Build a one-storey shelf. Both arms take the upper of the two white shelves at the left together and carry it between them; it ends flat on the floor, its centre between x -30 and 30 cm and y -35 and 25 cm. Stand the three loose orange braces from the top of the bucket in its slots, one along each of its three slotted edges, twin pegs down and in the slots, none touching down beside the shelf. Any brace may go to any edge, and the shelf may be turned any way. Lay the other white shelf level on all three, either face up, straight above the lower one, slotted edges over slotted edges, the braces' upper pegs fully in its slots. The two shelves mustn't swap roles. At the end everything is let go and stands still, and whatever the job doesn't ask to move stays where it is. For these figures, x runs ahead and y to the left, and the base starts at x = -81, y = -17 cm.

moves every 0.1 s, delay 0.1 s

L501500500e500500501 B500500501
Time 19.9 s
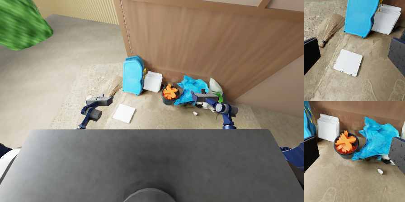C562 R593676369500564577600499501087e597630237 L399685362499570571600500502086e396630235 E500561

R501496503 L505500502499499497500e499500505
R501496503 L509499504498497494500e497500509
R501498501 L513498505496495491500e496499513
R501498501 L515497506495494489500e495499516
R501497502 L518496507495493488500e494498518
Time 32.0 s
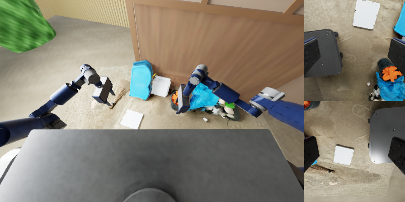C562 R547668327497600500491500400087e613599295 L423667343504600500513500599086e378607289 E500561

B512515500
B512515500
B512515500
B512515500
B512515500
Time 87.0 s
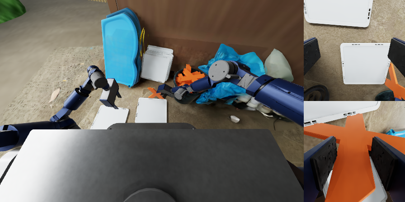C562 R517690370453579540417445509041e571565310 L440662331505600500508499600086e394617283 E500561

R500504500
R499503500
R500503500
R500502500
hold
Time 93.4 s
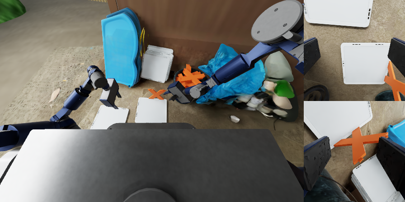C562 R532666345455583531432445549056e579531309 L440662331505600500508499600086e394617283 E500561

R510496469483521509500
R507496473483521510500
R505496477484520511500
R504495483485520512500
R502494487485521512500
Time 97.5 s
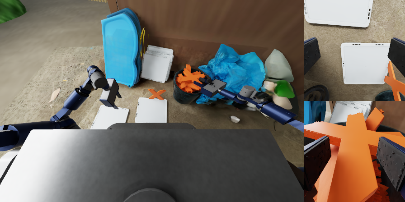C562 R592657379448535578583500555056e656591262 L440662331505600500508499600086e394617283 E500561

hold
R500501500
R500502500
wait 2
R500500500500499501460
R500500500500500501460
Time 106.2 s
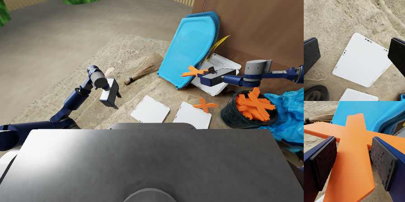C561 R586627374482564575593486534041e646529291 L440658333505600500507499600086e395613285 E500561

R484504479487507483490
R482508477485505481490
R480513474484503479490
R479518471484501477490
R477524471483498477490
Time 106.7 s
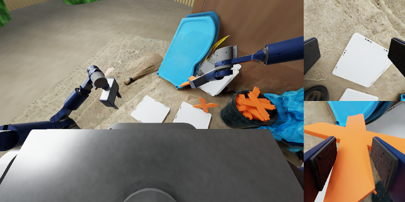C561 R578631362517582555586461532041e616520306 L440658333505600500507499600086e395613285 E500561

R477528470483495478490
R478534470483492479490
R479539471483489479490
R480545473484487481490
R481550475485487484490
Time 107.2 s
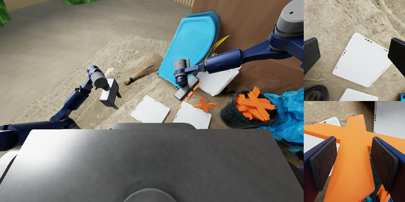C561 R567649347546582534559444558041e584537314 L440658333505600500507499600086e395613285 E500561

R485554480489490488490
R488557483492492492490
R491552488495495496490
R495546493
R498532496
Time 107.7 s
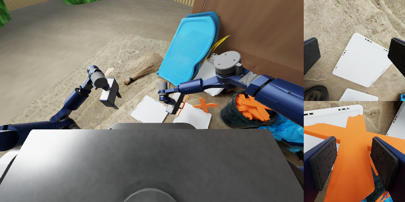C561 R561677338555579528540446574041e568564311 L440658333505600500507499600086e395613285 E500561

R499519497
R499509499
R500502500
hold
hold
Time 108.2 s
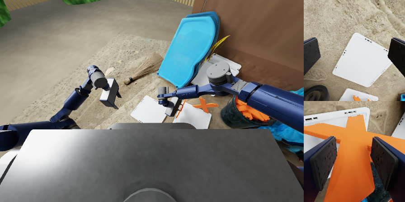C561 R560684337555579527540446574041e566571308 L440658333505600500507499600086e395613285 E500561

R500502501
R500504501501500501490
R500505501
R499504501
R500504502500501501490
R500503502
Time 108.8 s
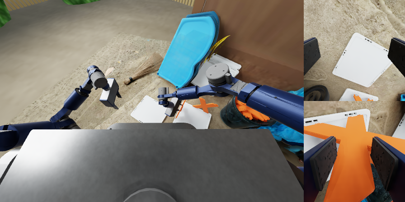C561 R560686338554579528541446574041e566572308 L440658333505600500507499600086e395613285 E500561

R500503500
R500503500
R500503500
R500503500
R500502500
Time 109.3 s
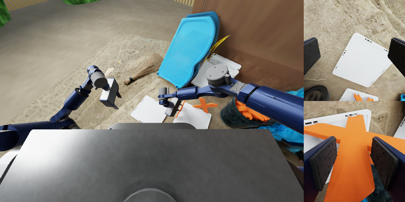C561 R560687338554580528541446574041e566573308 L440658333505600500507499600086e395613285 E500561

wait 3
R500501500
R500502499
R499503499
R500504500
R500504500
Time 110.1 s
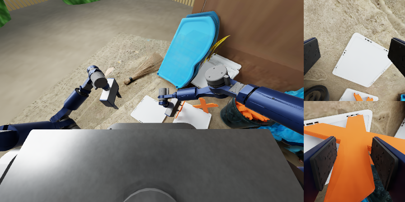C561 R560688338554580528541446574041e566574307 L440658333505600500507499600086e395613285 E500561

R500503500
hold
hold
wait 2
R501498500
R501496500
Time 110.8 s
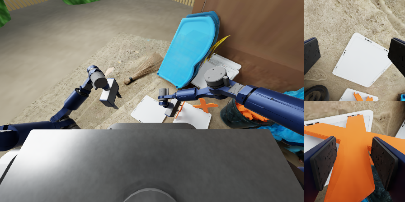C561 R560689338554580528541447574041e566575307 L440658333505600500507499600086e395613285 E500561

R501499500
R500503500
R500504500
R500503500
hold
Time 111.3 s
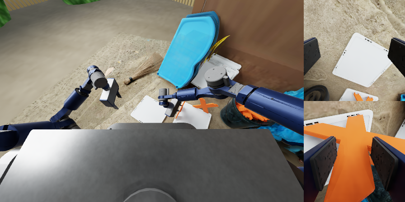C561 R560689338554580528541446574041e566575307 L440658333505600500507499600086e395613285 E500561

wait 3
R500501500
R500502500
R500503500
R500503500
R500502500
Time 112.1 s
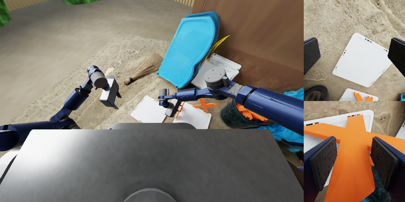C561 R560690338554580528541446574041e566576307 L440658333505600500507499600086e395613285 E500561

R500502500
R500503500
R500503500
R500503500
R500504500
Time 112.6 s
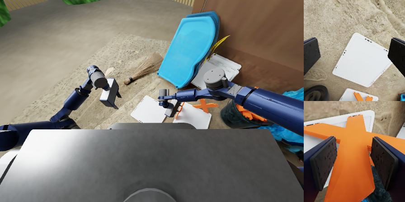C561 R560691338554580528541446574041e566577306 L440658333505600500507499600086e395613285 E500561

R500502500
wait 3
R501503500
R502504500
R502504500500500499490
R502503500
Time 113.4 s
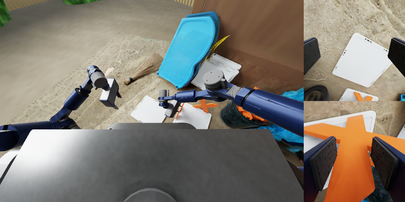C561 R561692338554579528541446573041e566578306 L440658333505600500507499600086e395613285 E500561

hold
hold
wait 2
R499501500500500500515
R499501500500500500515
R500501499500500500509
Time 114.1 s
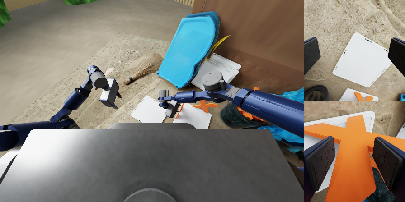C561 R561693338555579529540446574046e565578305 L440658333505600500507499600086e395613285 E500561

hold
hold
hold
R494495501
R489490501
R483485501
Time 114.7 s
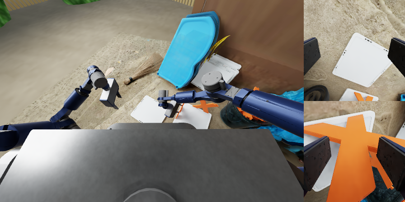C561 R560692338555579528540445574056e564578305 L440658333505600500507499600086e395613285 E500561

R479481502
R480483502
R483486502
R491493501
R498498500
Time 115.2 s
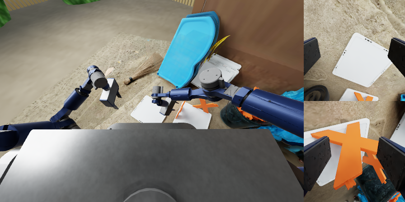C561 R550683339555579529540445574056e559574304 L440658333505600500507499600086e395613285 E500561

hold
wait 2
R501490499
R501480500
R506464502501499501500
R511451501
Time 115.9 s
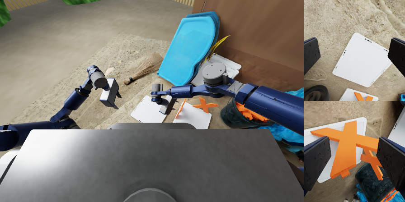C561 R550679339555579529540445574056e560570306 L440658333505600500507499600086e395613285 E500561

R516453503501497504500
R518461503502495507500
R522464503503494508500
R525464503503494509500
R530464503504494511500
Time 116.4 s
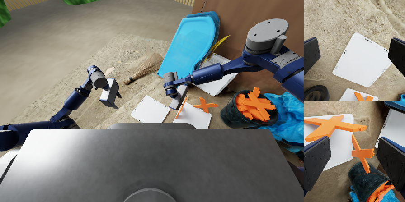C561 R558656339545583534540448575056e578546314 L440658333505600500507499600086e395613285 E500561

R535465503505493513500
R541466503506493515500
R544466504506494516500
R545470503506495515500
R545474503507496515500
